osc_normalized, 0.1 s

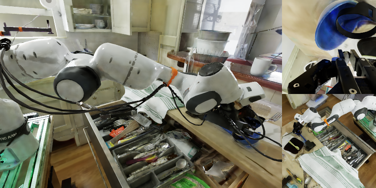R 881 -398 64, 68 -23 -69, 8 97 -25, 18. Camera 273 -598 417, 40 80 -45, 90 -43 4

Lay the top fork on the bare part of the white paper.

[0.000, 0.000, -0.012, -0.003, -0.006, 0.000, 0.99]
